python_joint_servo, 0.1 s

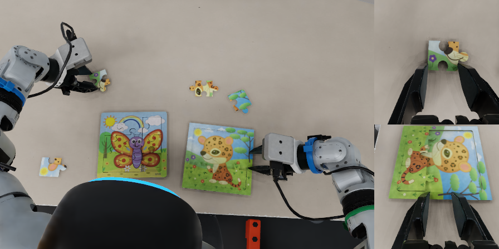R joints -30 -74 45 11 35 -15 68, 219 -164 15, -3 74 -67, 100 4 0, 29. L joints -63 60 -64 44 -40 17 -59, 353 221 15, 28 -47 -84, -83 -56 4, 39. Camera 64 -44 672, 31 4 -95, 14 -99 0
right.servo_j([-0.531, -1.294, 0.788, 0.188, 0.619, -0.270, 1.183])
right.gripper.move(0.029)
left.servo_j([-1.097, 1.041, -1.113, 0.767, -0.700, 0.293, -1.033])
left.gripper.move(0.039)

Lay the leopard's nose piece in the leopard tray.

right.servo_j([-0.515, -1.296, 0.802, 0.181, 0.608, -0.255, 1.169])
right.gripper.move(0.030)
left.servo_j([-1.119, 1.058, -1.102, 0.752, -0.703, 0.289, -1.036])
left.gripper.move(0.035)
